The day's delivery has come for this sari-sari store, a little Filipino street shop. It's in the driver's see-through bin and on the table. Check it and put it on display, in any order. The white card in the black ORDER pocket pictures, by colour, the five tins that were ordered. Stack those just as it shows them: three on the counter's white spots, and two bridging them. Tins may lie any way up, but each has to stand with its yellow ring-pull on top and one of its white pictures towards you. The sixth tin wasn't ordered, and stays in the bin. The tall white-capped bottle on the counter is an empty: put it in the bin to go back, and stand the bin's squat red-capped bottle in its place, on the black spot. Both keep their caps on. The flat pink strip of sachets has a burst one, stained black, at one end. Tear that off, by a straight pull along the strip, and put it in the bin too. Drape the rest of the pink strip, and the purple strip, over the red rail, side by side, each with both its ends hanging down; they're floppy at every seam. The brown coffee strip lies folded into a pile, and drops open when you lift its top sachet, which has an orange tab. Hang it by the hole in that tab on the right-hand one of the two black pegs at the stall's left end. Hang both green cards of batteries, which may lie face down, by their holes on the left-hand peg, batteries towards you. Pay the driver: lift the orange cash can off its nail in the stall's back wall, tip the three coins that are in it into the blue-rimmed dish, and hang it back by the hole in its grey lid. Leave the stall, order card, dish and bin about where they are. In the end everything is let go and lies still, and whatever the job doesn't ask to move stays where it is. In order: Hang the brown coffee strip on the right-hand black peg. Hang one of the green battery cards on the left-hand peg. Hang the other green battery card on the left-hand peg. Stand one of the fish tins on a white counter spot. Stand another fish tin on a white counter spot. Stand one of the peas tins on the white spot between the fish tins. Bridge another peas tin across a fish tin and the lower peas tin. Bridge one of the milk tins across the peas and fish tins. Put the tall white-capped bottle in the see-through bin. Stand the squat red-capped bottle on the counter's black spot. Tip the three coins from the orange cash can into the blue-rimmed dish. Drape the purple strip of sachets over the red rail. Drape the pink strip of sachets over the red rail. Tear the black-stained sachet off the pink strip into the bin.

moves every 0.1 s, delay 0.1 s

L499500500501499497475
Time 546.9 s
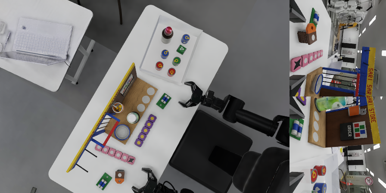C583 R544765288405512530531509595106e665722236 L485768172411505545544489589107e607725131

L498500500502499495475
L497498499505498490463e502495480
L496498498507496484477e502493472
L496495501509498479487
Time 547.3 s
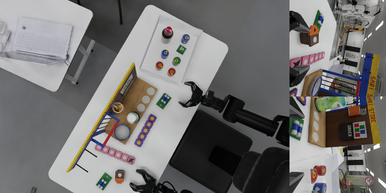C583 R544765288405512530531509595106e665722236 L483768171410517541537476590066e607724127

L495495501511496475500
L491491498511494475500
L490490497511493475500e479498481
L487489497510489476500e473501485
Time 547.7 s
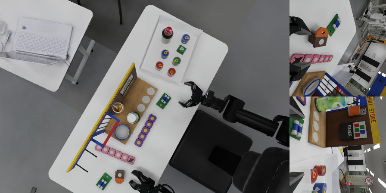C583 R544765288405512530531509595106e665722236 L482768171419544539512448585063e605724123

L488491497508488477500
L488490500509487476500
L486489499509486476500e468507515
L484489499508483478500e466505514
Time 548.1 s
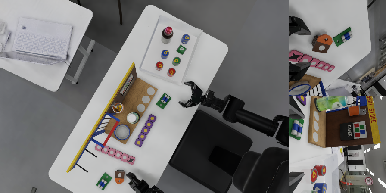C583 R544765288405512530531509595106e665722236 L479766170435569532474440576063e594726126

L486493497506482478500
L487493501506481478500
L486492501504479479500e467502525
L487491503504480480500e465498519
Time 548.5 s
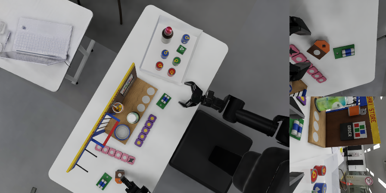C583 R544765288405512530531509595106e665722236 L475765168454587520434452558063e581727134

L489492503503482480500
L488492502501480482500
L488492504499480484500e439471446
L490493502496481485500
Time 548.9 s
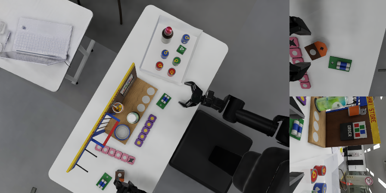C583 R544765288405512530531509595106e665722236 L471762170473595515411470533063e564722135

L494500491491479481500e409430434
L496503484489478480500e419432464
L493500476488478482500e434440488
L487493481491486491500e461462501
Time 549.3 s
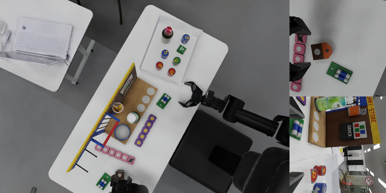C583 R544765288405512530531509595106e665722236 L471763168497600504400497509063e541706120

L489492495496493497500
L497497500499497499500
hold
hold
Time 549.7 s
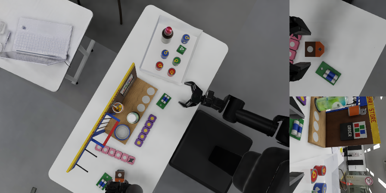C583 R544765288405512530531509595106e665722236 L468761167499600500400499503063e534699121

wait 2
L500504500
L499508500
L500518500
L500525500e497498504
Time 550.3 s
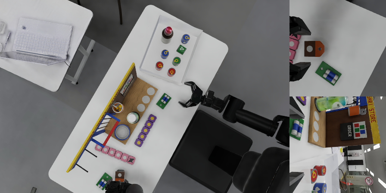C583 R544765288405512530531509595106e665722236 L467764167498600500400498503063e534700122

L501530499e497498505
L497529496
L499522498
L503515501
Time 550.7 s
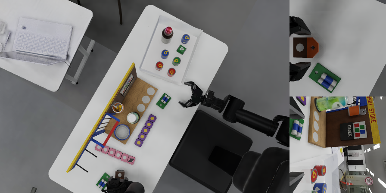C583 R544765288405512530531509595106e665722236 L467775167499600500400499503063e534700124

L501508500
L501504500e495494500
L500502500500500499465e495494499
L497498497499500501465
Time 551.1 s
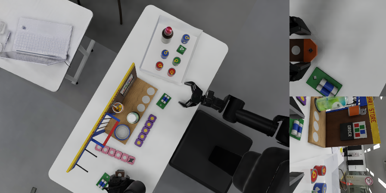C583 R544765288405512530531509595106e665722236 L468778167500600501400500503052e533700125

L498499498499500501477
L499499499499500500480
L499499498500500500480
L499499499500500500480
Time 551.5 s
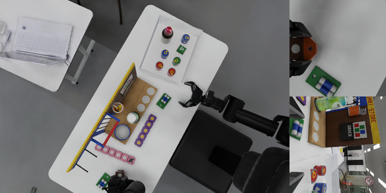C583 R544765288405512530531509595106e665722236 L468778167500600500400500503050e533700125

hold
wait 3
L500496500
L501492500
L502480499
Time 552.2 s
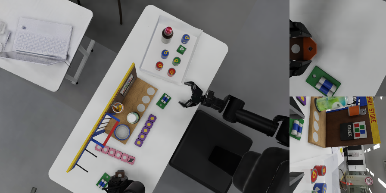C583 R544765288405512530531509595106e665722236 L468776167500600500400500503050e533699123

L503471498
L502461497
L503455497e490474480
L503452497e489470480
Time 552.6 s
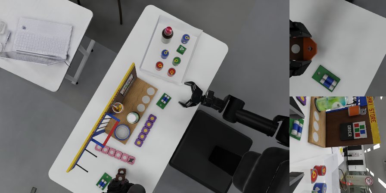C583 R544765288405512530531509595106e665722236 L471762166501600500400501502050e531694118

L502450495
L502454497499504504490
L500458498497507507490
L498466502494512512490
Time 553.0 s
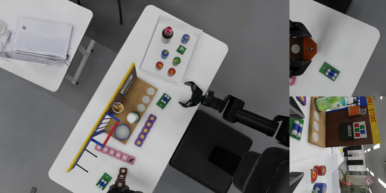C583 R544765288405512530531509595106e665722236 L472744164496600498400497508050e529684111

L495472506491517517490
L496477510490520518490e495478493
L495477512490520518490e494478494
L491476513490520519490
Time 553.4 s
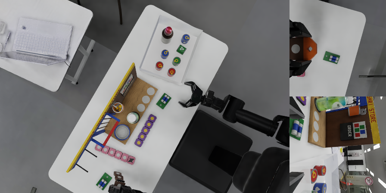C583 R544765288405512530531509595106e665722236 L469733168469594488410475536050e527677108

L491479516491519518490
L492482517491519518490
L492483518490519518490
L492485518490519517490e497490500
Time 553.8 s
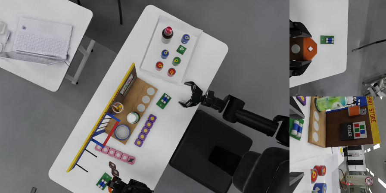C583 R544765288405512530531509595106e665722236 L465725175441580488434460563050e526674108

L491486519490519517490e497490500
L489485519490519518490
L490487521491519518490
L490490520490519518490
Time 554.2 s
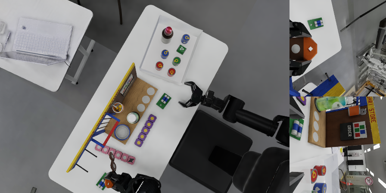C583 R544765288405512530531509595106e665722236 L460719184420560498467457584050e526672108

L489491520490519518490
L489493519490518517490
L489494520490518517490
L488496521490518518490
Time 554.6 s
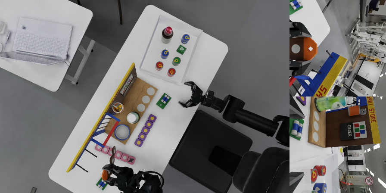C583 R544765288405512530531509595106e665722236 L456715193409537516503467594050e526672108

L488499521490518518490
L490503522490518517490
L490505522490518517490
L491508517492515515490
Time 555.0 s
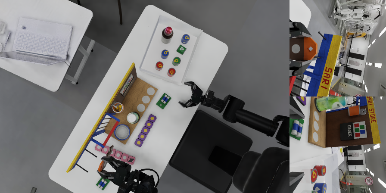C583 R544765288405512530531509595106e665722236 L451714203409516538537487592050e525673109

L493511513493512512490
L497511508495508508490
L498507505497505505490e502508502
L500503503499503502490
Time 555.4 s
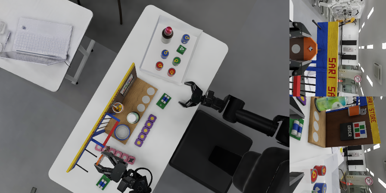C583 R544765288405512530531509595106e665722236 L449717207413507549549500587050e525675112

hold
hold
hold
hold
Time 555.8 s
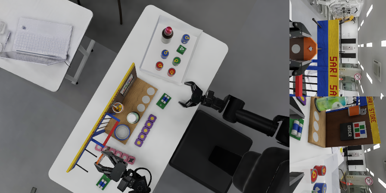C583 R544765288405512530531509595106e665722236 L449718207414507550550500587050e525676111

hold
L499501501
L498501501
L496502503
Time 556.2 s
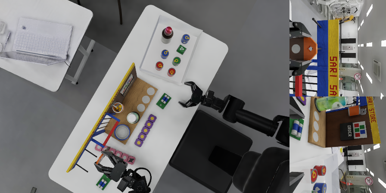C583 R544765288405512530531509595106e665722236 L449718207414507550550500587050e525676112

L494502504
L495502503
L495501503
L494501504
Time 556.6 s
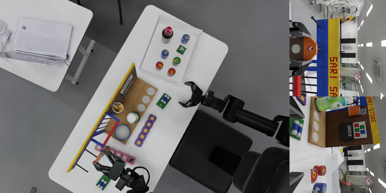C583 R544765288405512530531509595106e665722236 L446719208414507550550500587050e524677113

L495500504
L495500504
L494500504
L494500504
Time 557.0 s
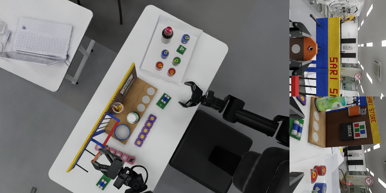C583 R544765288405512530531509595106e665722236 L444719209414507550550500587050e524678115

L493500504
L493500504
L494500504
L494500504
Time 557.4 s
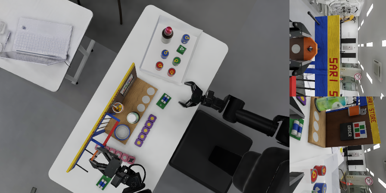C583 R544765288405512530531509595106e665722236 L442720210414507550550500587050e523678117

L493500504
L494500504
L494500504
L493501504
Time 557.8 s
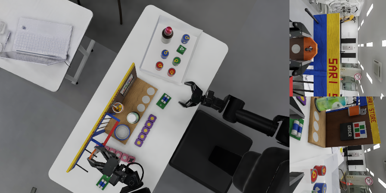C583 R544765288405512530531509595106e665722236 L440720212414507550550500587050e523679119

L494500503
L496500502
L497501502
L498500502
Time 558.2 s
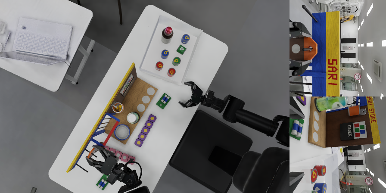C583 R544765288405512530531509595106e665722236 L438720213414507550550500587050e522679120

hold
hold
hold
L499500500500500500514
L499500500500500500512
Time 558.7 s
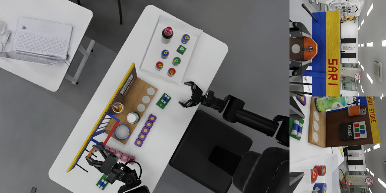C583 R544765288405512530531509595106e665722236 L438720213414507550550500587051e522679121

L499500500500500500509
hold
hold
hold
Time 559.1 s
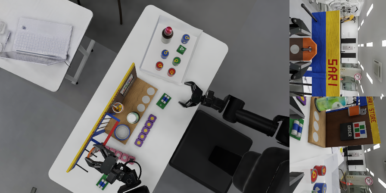C583 R544765288405512530531509595106e665722236 L438720213414507550550500587060e522679121

hold
hold
hold
hold
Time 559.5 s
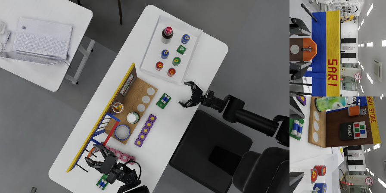C583 R544765288405512530531509595106e665722236 L438720213414507550550500587060e522679121

hold
hold
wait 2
R500496500499500498477 L504500498
R500493500499500497477 L507499496
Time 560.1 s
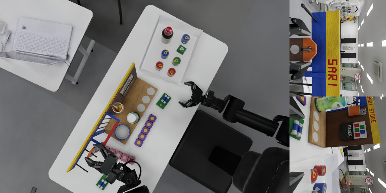C583 R544765288406513530531509594101e667722237 L438720213414507550550499586060e522679120

R501483501498501493460e523493515 L514499490
R501477502496501489466e529491522 L520499486
R500463503495499486477 L526501485497501501490
R501459507494500484492 L530503486494502502490
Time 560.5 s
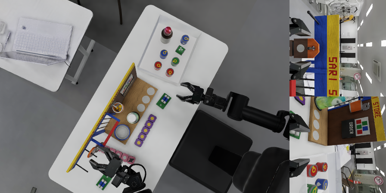C583 R544758289410532530535510593055e672720244 L446719209414507551551501586057e524677115

R503455520494501483500e499500537 L527507499484507505487
R503458530494502482500e479507547 L523509512475512509492
R503465543496502482500 L520506517472513511495
R503473550494503482500 L519506517472513511500e498488498
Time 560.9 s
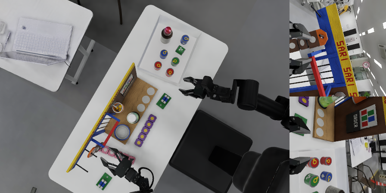C583 R548747298425561526539510591054e665721257 L457724213421517559561534572045e524672111

R502486555494506482500 L520504518473513512500e497489500
R500497555494507483500e448488562 L520504517473513511500
R499506541496508487500e477482555 L522504520473514511500
R507517542499510486500e485484540 L522502521473514512500
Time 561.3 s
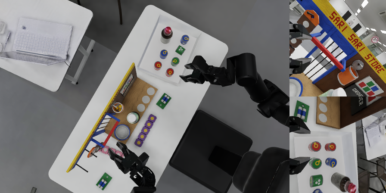C583 R549747315444579525549506587054e646722271 L465728220429532563564568537044e522667113

R504515530501508492500 L523503521476516512500
R499510511502505498500 L524502522478519513500
R500505503502502500500 L523505520479521514500
R501503499e513494511 L523505520480523514500e494490515
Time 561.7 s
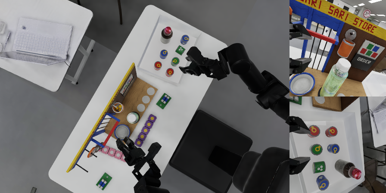C583 R550751323452582532556501583054e644718279 L475731229441543568553584494044e518660121

Re514491515 L522507518480522514500e494489516
R503503501 L523508518480522514500
R502503499 L524507519480522514500
R501502499e509492511 L522505518480522514500
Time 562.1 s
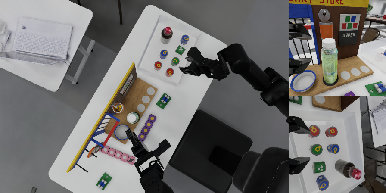C583 R550752323452581532556501583054e647717283 L485735236454554571527584454044e515654130

Re512489516 L523506519480523514500
R503503502 L521506519481524515500
L520506519486526515500
L520507518489528514500e502485525
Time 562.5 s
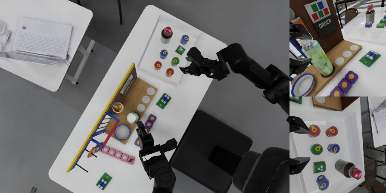C583 R550752324452581532556500583054e650714286 L495738245468564570489571430044e514644143

Re510488515 L519510516489528514500e503488525
Re511487517 L519510516490528514500
R502501501 L520510517490529514500
L519510518490529514500
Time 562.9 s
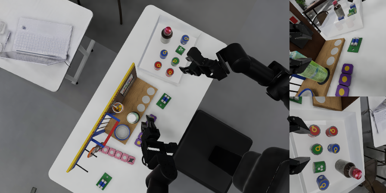C583 R550752324452582532556500583054e652712288 L504742252485570569447553434044e516639156

L518511518490529514500
Re505492510 L519512518490529514500e509500531
Re506492510 L519513518493529513500e506509523
R502501501 L520514519497529511500
